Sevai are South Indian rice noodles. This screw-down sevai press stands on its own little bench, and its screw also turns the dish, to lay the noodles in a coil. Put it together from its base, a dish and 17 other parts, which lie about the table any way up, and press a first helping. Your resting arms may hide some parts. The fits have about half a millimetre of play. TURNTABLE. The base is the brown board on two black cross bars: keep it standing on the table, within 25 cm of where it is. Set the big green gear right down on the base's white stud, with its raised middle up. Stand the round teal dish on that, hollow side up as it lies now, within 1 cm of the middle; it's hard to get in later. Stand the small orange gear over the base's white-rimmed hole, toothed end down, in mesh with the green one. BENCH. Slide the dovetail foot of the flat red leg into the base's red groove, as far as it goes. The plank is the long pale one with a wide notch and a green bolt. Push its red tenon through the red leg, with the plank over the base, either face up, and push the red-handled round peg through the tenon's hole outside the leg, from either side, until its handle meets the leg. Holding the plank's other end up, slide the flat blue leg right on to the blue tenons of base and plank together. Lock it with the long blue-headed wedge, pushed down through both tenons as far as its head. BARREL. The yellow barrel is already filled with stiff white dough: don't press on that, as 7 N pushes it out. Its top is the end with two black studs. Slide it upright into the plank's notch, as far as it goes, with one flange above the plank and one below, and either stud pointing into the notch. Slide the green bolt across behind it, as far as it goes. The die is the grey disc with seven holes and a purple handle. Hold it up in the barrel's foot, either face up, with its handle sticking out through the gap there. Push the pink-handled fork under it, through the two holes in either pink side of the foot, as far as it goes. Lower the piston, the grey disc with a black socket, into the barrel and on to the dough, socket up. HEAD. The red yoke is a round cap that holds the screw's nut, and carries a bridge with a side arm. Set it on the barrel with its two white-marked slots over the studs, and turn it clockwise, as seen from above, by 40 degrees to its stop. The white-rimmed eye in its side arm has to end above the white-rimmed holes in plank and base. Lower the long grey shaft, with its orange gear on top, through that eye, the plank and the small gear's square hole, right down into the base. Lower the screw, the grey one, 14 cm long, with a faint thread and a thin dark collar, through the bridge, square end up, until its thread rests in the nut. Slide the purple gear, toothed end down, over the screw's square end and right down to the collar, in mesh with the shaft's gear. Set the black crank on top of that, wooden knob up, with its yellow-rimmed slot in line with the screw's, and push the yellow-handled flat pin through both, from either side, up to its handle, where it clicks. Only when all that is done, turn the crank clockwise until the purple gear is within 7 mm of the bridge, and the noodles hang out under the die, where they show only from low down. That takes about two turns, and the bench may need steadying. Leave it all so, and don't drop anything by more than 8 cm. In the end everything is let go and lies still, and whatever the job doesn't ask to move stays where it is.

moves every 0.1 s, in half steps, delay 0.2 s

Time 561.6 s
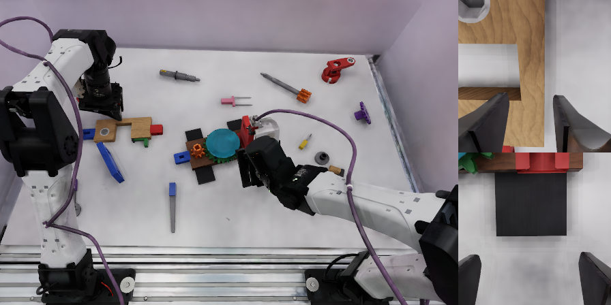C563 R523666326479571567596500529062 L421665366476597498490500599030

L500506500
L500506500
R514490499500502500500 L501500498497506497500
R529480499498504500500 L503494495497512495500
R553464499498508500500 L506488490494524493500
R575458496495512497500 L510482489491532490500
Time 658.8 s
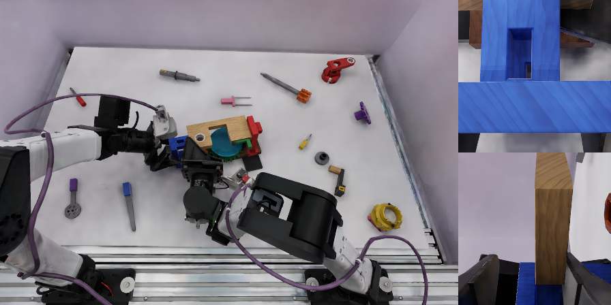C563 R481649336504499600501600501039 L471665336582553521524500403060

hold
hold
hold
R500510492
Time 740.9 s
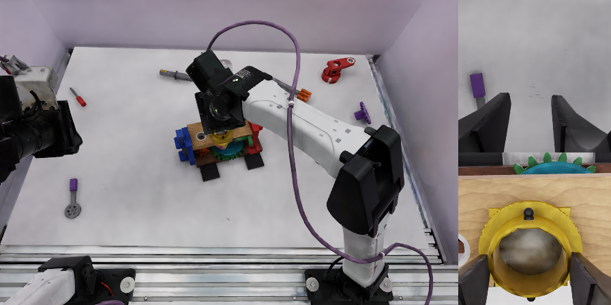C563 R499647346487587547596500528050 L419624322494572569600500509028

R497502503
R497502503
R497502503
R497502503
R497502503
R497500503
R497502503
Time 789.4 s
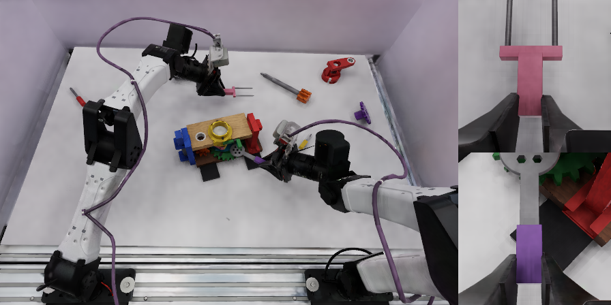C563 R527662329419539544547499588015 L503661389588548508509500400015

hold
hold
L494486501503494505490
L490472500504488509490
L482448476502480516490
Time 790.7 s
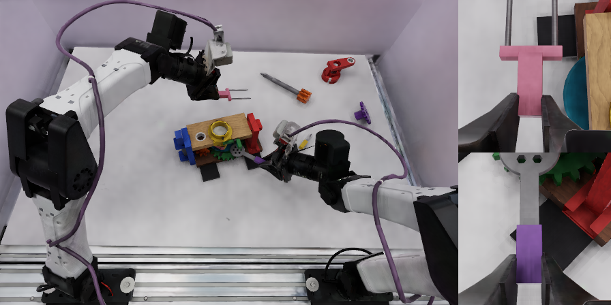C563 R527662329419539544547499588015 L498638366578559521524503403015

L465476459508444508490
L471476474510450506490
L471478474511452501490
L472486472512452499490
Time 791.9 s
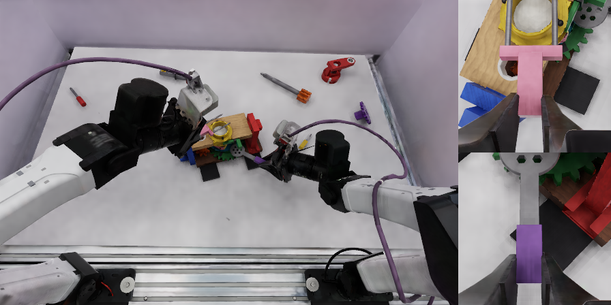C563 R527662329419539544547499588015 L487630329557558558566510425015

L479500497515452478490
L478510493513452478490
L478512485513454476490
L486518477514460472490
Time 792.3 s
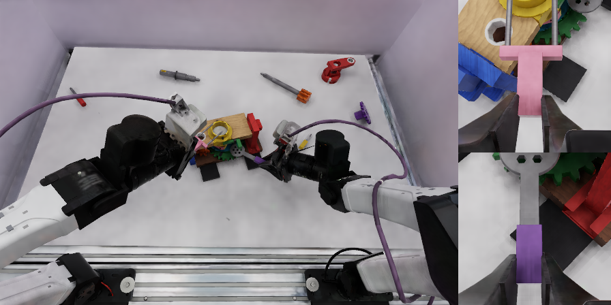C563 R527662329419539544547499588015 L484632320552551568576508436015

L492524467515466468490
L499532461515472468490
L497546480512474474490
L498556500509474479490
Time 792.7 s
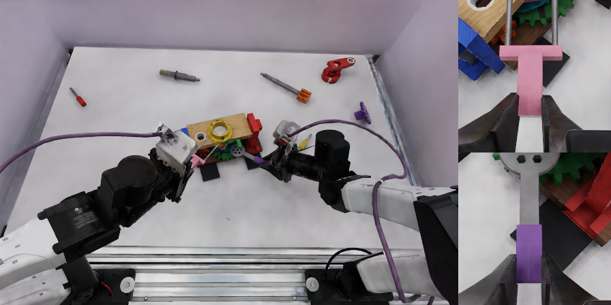C563 R527662329419539544547499588015 L483637310551543574581503442015

L494556518507476486490
L498556527506480490490
L504548532506484490490
L506528532506484490490
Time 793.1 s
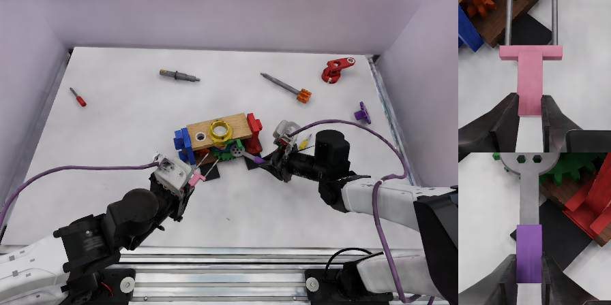C563 R527662329419539544547499588015 L483648305552540576583500444015

L503522538504484493490
L502514543505486495490
L499520546503486497490
L496522540502486500490
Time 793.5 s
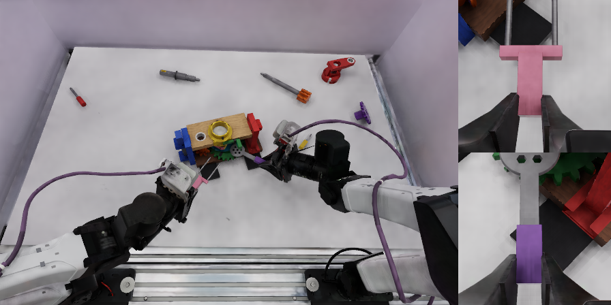C563 R527662329419539544547499588015 L484654307551540576583500444015

L497512538504488499490
L498506535504488499490
L496504540504486499490
L496504540504486501490
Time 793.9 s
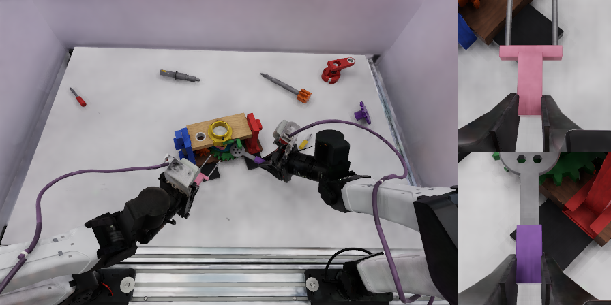C563 R527662329419539544547499588015 L484657310550541576584499446015

L498500544504486501490
L503494545506486499490
L504488540507486496490
L502488534507488496490
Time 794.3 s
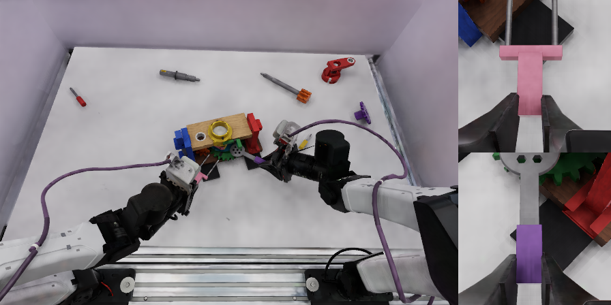C563 R527662329419539544547499588015 L484660312548543576585500447015

L499488529508488498490
L499488529508488498490
L499490529506488499490
L499490529506488499490
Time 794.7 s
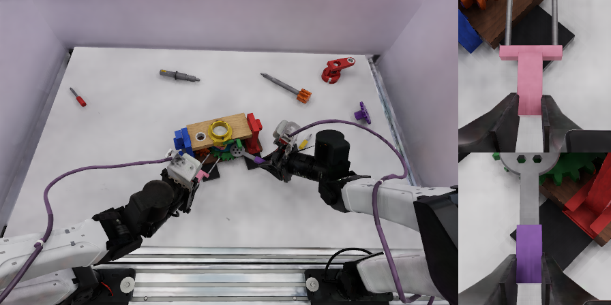C563 R527662329419539544547499588015 L484660313548543577585499447015

L498490525506490499490
L497492519506490499490
L495494512504492499490
L496498507
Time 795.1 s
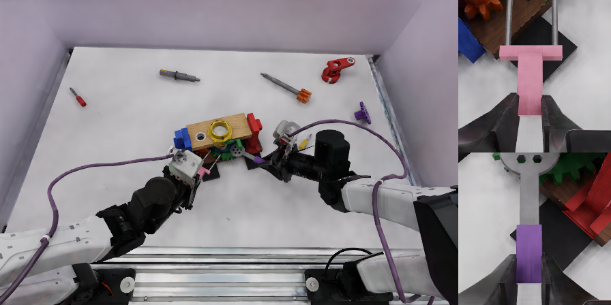C563 R527662329419539544547499588015 L485659315547542578586500449015

hold
hold
L500504498
L500502498
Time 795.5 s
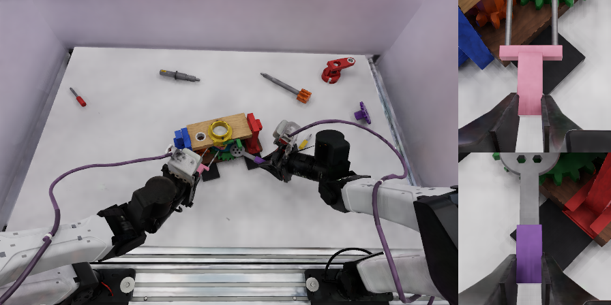C563 R527662329419539544547499588015 L484658317544540580587500452015

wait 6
R497498503
R493498504500502500490
R489498507
R486498510
R484496512
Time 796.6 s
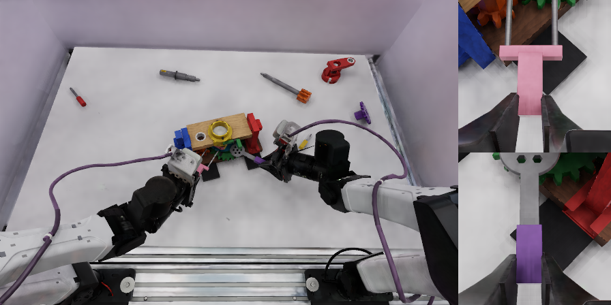C563 R527662328419539544547500588015 L484658317544540580588500452015

R484492518504506501490
R483486525506506501490
R482486529506508501490
R479486532506508501490
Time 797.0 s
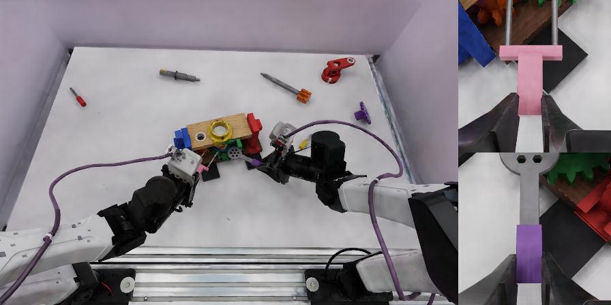C563 R525663327419540542546501589015 L484659317544541580588501452015

R475486533504508501490
R471488534504508501490
R469486534504508501490
R471486534505508503490
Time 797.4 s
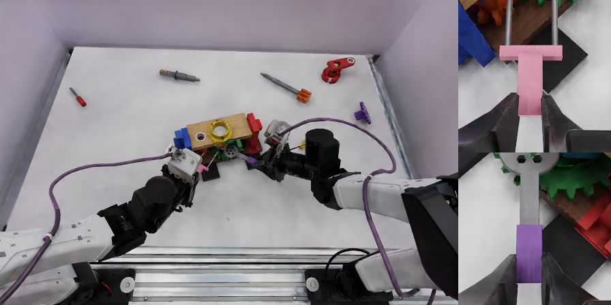C563 R522663329419541542546501589015 L484659317544541580588501452015

R475486533505508503490
R479488530505508503490
R478486528506506501490
R478486526506506501490
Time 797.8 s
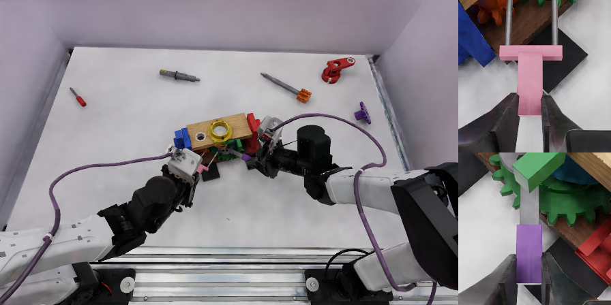C563 R518663332419540542546501589015 L484659317544541580588501452015

R478486526506504501490
R481488523504504501490
R488488519504506501490
R492488518504506501490
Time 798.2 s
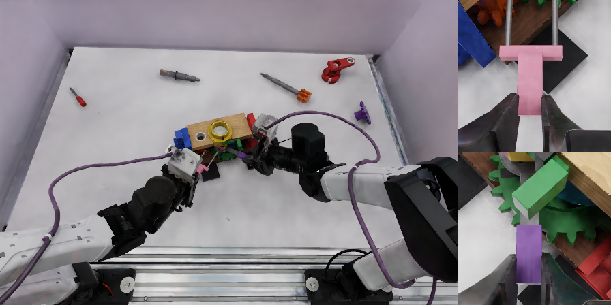C563 R515663333418540542546501589015 L484658317544541580588501452015

R494488516504506501490
R496488516504506501490
R496488516504506501490
R495488514504506501490
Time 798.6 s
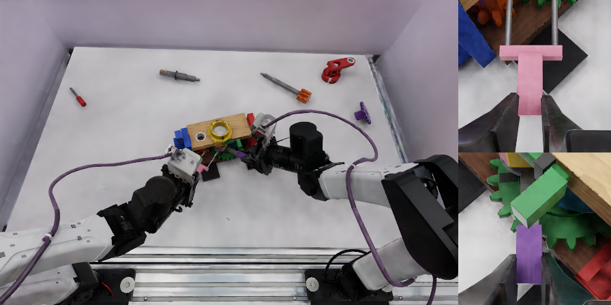C563 R514663334418540542546500589015 L484658317544541580588501452015

R497490511
R498492507
R499494506
R499496502
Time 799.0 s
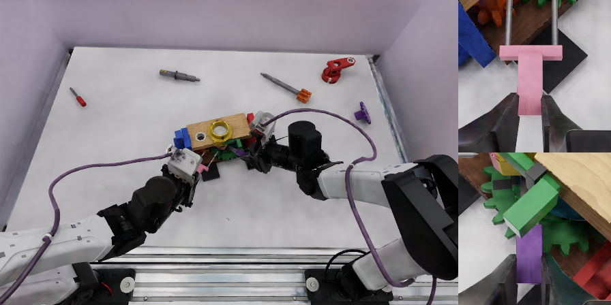C563 R514662335420540544548500588015 L484658317544541580588501452015

hold
hold
hold
hold
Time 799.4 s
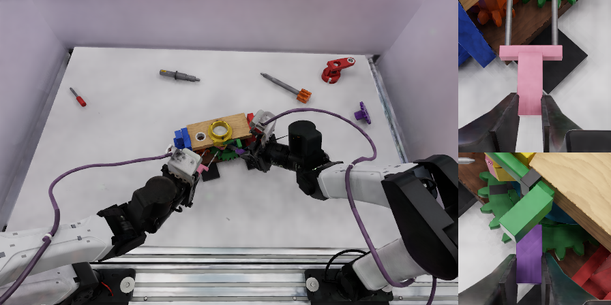C563 R514662336420539545548499587015 L484658317544541580588501452015

hold
R500500498505498497490
R501500498513498493490
R501500498518498489490
R504500499523498486490
R508502498525498484490
R511504495525498484490
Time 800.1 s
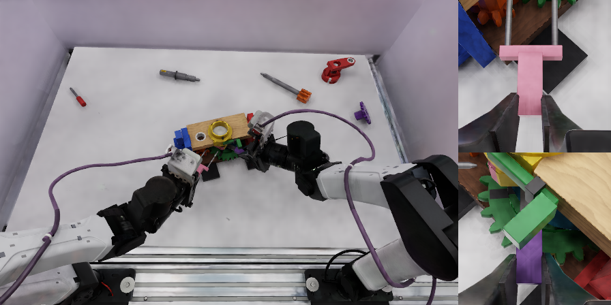C563 R513661336420539546548495588015 L484658317544541580588501452015

R513504493525500484490
R513502493527500485490
R511498495522500488490
R513494501517500492490
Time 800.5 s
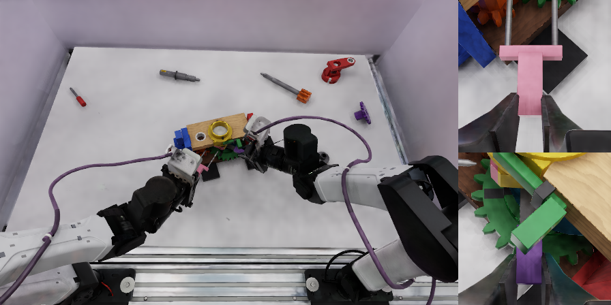C563 R513662336422539549546484587015 L484658317544541580588501452015

R516492504511500495490
R515494502509500496490
R515492501503500497490
R512490499498500500490
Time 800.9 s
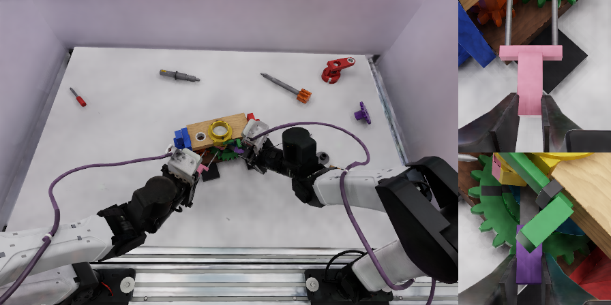C563 R513662336423539551545478586015 L484658317544541580588501452015

R512488499493500504490
R510488500489500507490
R507486496483498508490
R505486495480498511490
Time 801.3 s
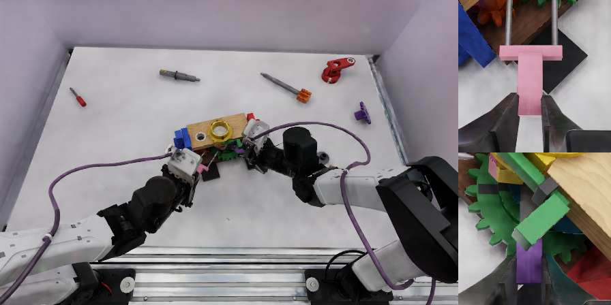C563 R513662337423539551546478586015 L484658317544541580588501452015

R504486491478496512490
R503486489476496512490
R501486487474496513490
R501486487475496514490
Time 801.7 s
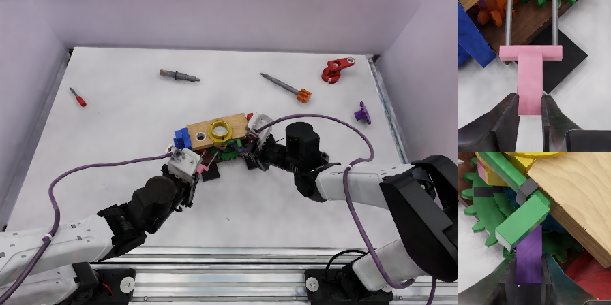C563 R514661338422539549547486587015 L484658317544541580588501452015

R501484485480496511490
R501480485485496508490
R501478485491496504490
R501476487495496503490
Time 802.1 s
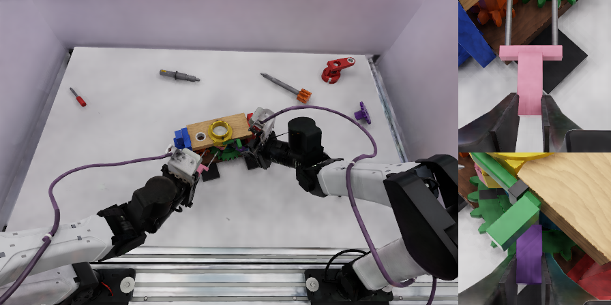C563 R514661337420540545548496588015 L484658317544541580588501452015

R501476489497496503490
R500478492
R501478494499496504490
R501478494499496504490
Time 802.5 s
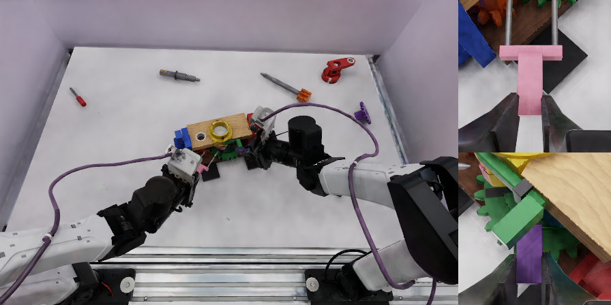C563 R514660336420541544548499588015 L484658317544541580588501452015

R501478494501496504490
R499478494501496504490
R499480496
R500486498
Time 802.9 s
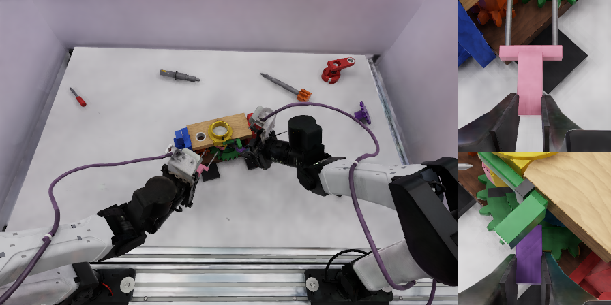C563 R514660336420541544548500588015 L484658317544541580588501452015

R500496498
hold
hold
hold
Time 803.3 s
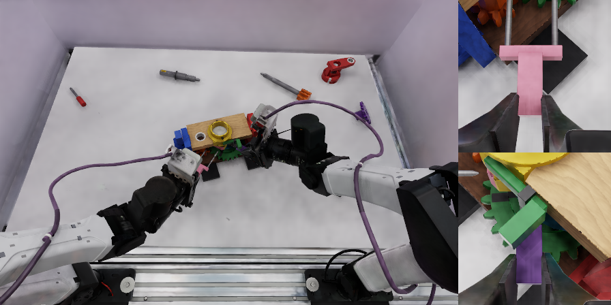C563 R514657336419540543547500588015 L484658317544541580588501452015

L503498503
L505498505501502498490
L506498509
L507500511
L509502510
L511504512
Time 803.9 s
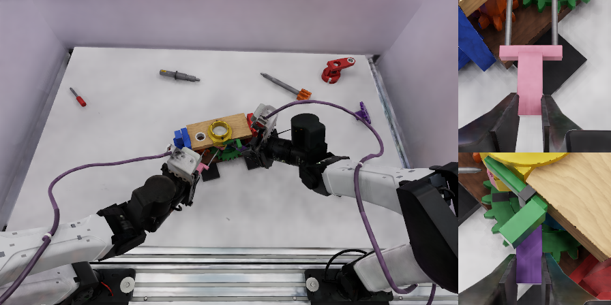C563 R514657336419540543547500588015 L484658317544540580588500452015

L509506512
L507506513
L507506511
L506504507
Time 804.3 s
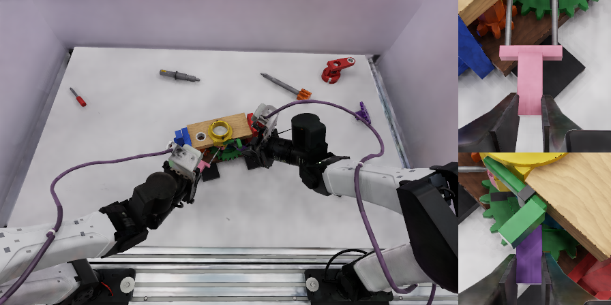C563 R514657336419540543547500588015 L485658319545540580587499452015

L506502507
L503500505
L503500505
L503500503
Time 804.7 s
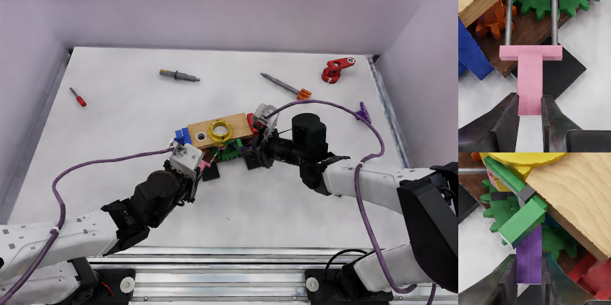C563 R515657336419540543547500588015 L485658319545540580587499452015

hold
hold
hold
hold
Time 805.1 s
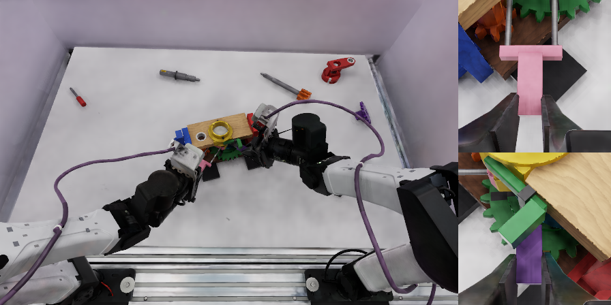C563 R515657336419540543547500588015 L486658320545540580587499451015

L506498507
L512498514
L515498521
L514498525
L514498525498500500490
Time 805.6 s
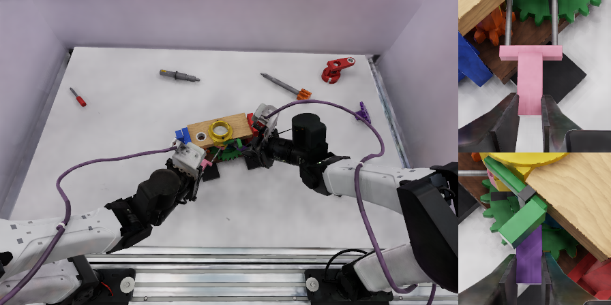C563 R514657336419540543547500588015 L487658321545540580587500451015

L514498525
L514498525
L514498525
L514498523
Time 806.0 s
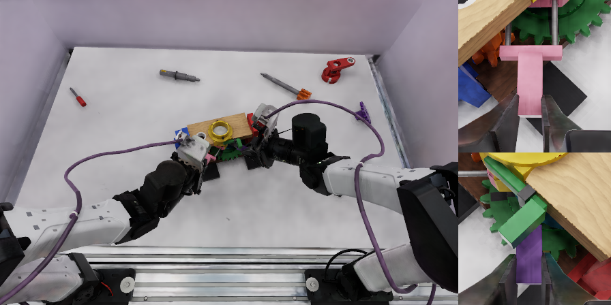C563 R514657336419540543547500588015 L489658325544540580588500452015

L513498519
L510498516
L510498514
L508498517
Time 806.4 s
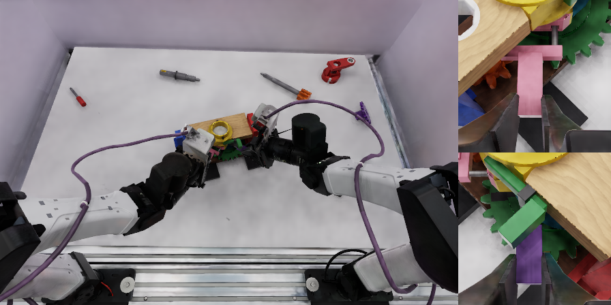C563 R514657336419540543547500588015 L491658329544541580588500452015

L511498518
L508498517
L504498509
L503498503
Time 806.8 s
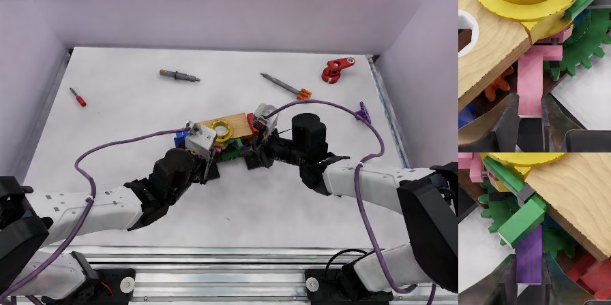C563 R515657336419540544548500588015 L492658331544541580588499452015

hold
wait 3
R500500500500500500514
R500500500500500500509
R500500500500500500508
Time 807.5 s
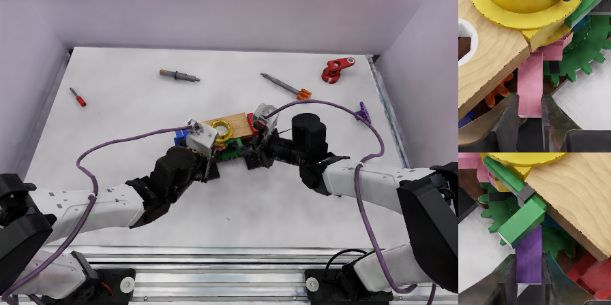C563 R515657336419540544548500588015 L493658332544541580588500452015

hold
R505504503
R505504503
R505504503
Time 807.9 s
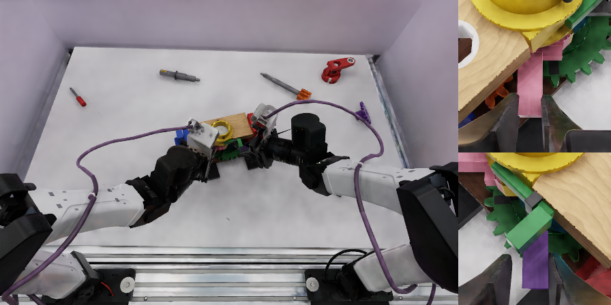C563 R514657336418539543546500589023 L493658332544541580587500451015

R514498499
R523496494
R525494492
R525492486
R526496481
R529504474495500497500
R530512472493500496500
R531516468491500496500
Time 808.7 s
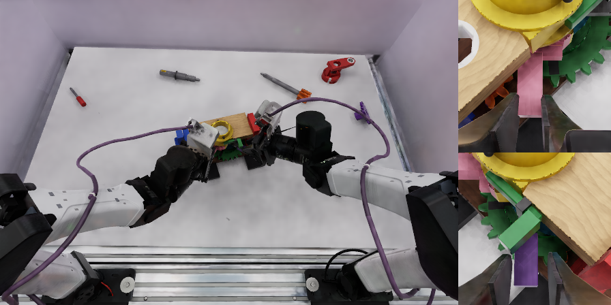C563 R515653337418537545547498588023 L493658332544541580587500451015

R529516468491498496500
R524518471491498496500
R519520475491498496500
R515524476490498494500
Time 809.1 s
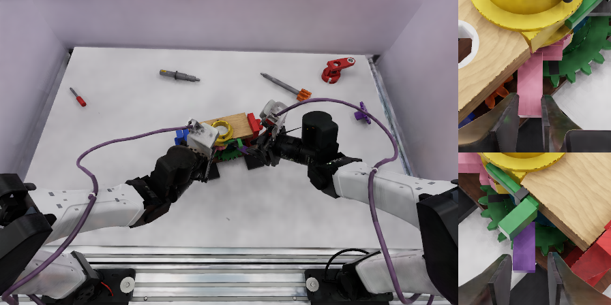C563 R518652336419536545548497588023 L493658332544541580587500451015

R515524476490500494500
R515522478491500496500
R513520478493500496500
R512516481493500498500
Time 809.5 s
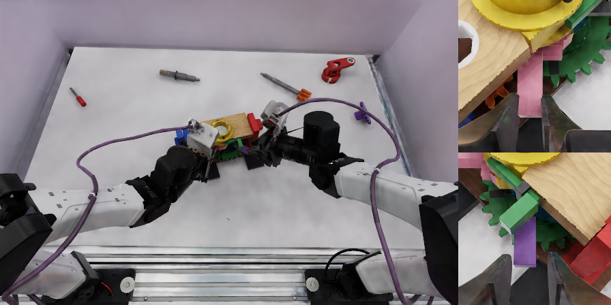C563 R518652335419537544547498588023 L493658332544541580587500451015

R507512488
R505506495
hold
hold
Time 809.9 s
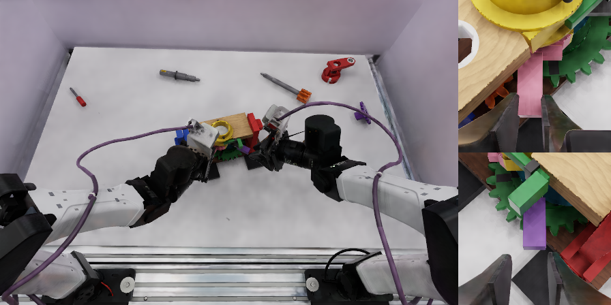C563 R520654333419540543547500588023 L493658332544541580587500451015

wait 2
R514500499500506498509 L500500500500500500514
R529502499497512497509 L500500500500500500513
R559504498494524491507 L500500500500500500512
R581504501491534488500 L497504497
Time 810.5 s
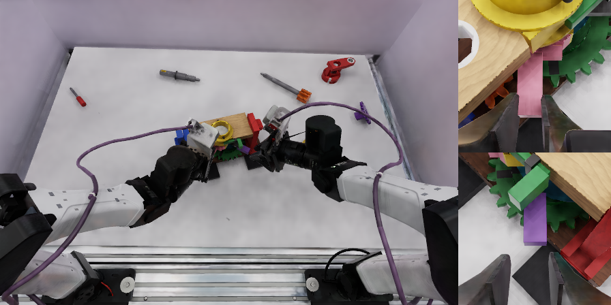C563 R521654332419540543548501588028 L493658332545541580587500451021

R568506502491532490500 L497508495
R574512500487534489500 L490504484
R580520499484538485500 L483500471
R580522497482538486500 L480498468
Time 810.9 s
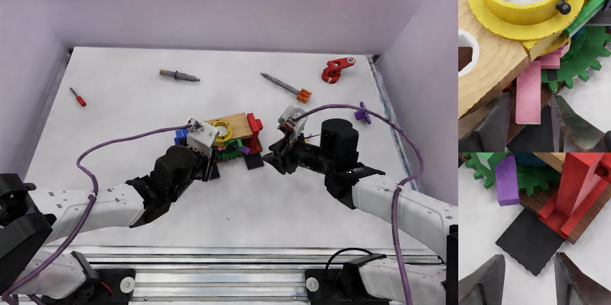C563 R530653332426543552557500582032 L493657332545539580587499451027

R590520496482542486500 L472496455
R594520495480542486500 L466500447495498505500
R587524493479540489500 L466512445491498506500
R591524492479542489500 L474498463485500508500
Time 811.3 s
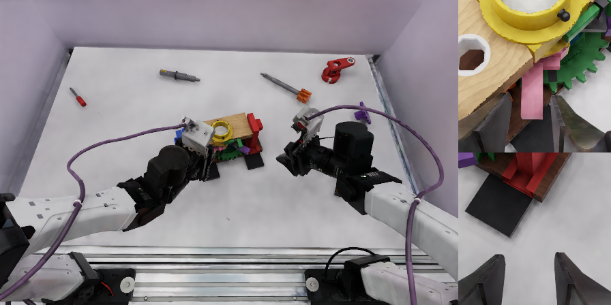C563 R541653331437549560569500572032 L492652331546536581587498451027

R590524490477542489500 L482486486480500509500
R584522490479538489500 L487486497476500512500
R590520490479540489500 L495466512471502509474
R592516490479542489500 L494462516465504509474
